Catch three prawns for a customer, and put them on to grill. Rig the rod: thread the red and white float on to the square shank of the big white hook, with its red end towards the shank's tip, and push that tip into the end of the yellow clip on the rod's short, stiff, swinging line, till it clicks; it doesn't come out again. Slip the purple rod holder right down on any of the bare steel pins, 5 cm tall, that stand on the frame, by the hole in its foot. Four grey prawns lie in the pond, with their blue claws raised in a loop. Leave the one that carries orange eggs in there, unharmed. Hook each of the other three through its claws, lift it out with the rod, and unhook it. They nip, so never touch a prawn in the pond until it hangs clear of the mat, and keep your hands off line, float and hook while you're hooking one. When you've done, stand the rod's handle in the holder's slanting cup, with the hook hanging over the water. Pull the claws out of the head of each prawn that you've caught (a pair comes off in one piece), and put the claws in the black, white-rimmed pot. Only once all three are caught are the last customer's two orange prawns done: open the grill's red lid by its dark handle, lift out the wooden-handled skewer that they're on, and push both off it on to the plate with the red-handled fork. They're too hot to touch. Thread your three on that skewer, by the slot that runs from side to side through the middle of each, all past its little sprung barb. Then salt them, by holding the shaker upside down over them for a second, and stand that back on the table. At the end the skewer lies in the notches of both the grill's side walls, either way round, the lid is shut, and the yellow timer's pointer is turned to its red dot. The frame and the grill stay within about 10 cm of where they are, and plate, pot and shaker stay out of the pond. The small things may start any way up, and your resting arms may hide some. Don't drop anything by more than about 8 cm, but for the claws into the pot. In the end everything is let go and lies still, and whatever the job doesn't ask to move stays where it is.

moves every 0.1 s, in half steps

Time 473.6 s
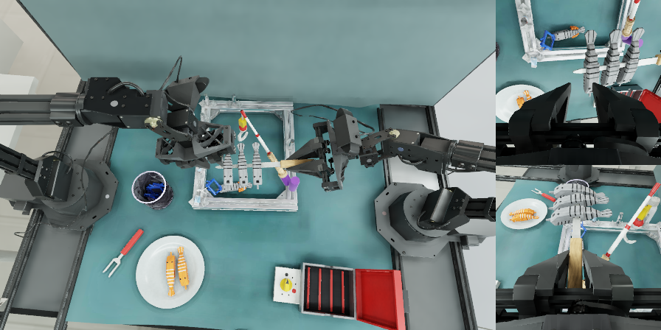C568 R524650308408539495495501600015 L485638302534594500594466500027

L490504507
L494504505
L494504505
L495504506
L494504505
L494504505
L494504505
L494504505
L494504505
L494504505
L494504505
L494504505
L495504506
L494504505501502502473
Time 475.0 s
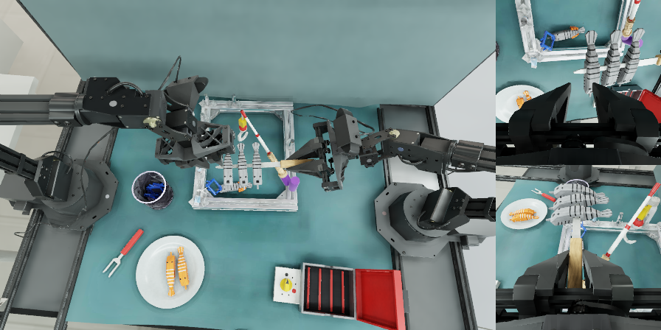C568 R524650308408539495495501600015 L485639303534594500594466500021

L495504506501502502473
L492504506501502502486
L494504505
L494504505
L494504505
L496514505
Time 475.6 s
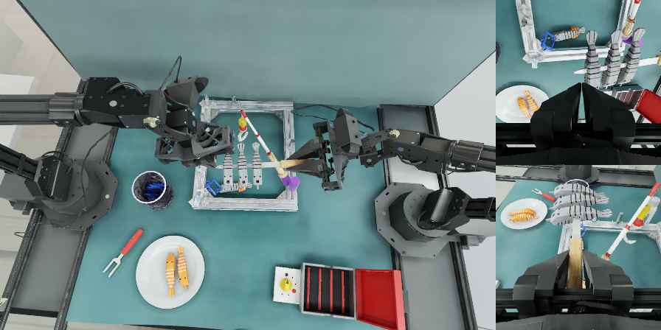C568 R524650308408539495495501600015 L485639303534594500594466500000

L496524505
L496532505
L496538505
L494530505
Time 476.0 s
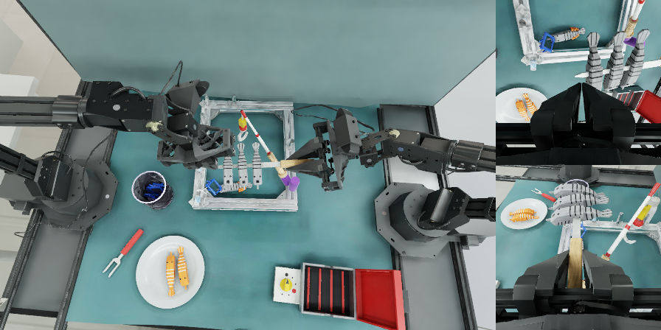C568 R524650308408539495495501600015 L485642303535594500594465500000

L496520505
L505516506
L515516506
L525512506
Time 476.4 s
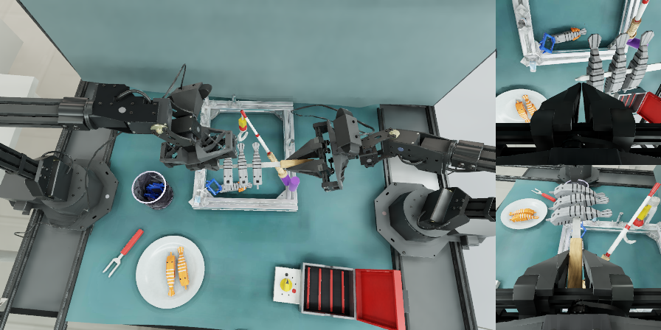C568 R524650308408539495495501600015 L486644303534594500594466500000

L530506507
L531504504
L529504505
L530502507
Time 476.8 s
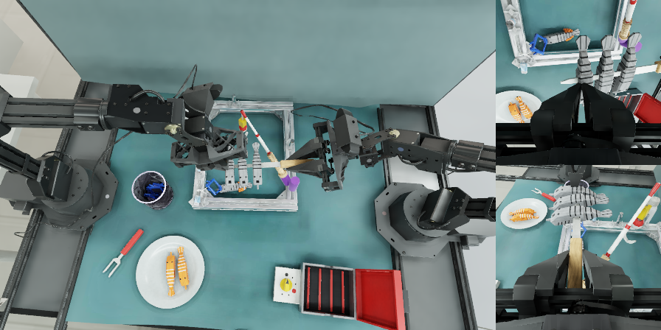C568 R524650308408539495494501600015 L491644303534594500594466500000

L532504506
L521504504
L509504506
L495490504
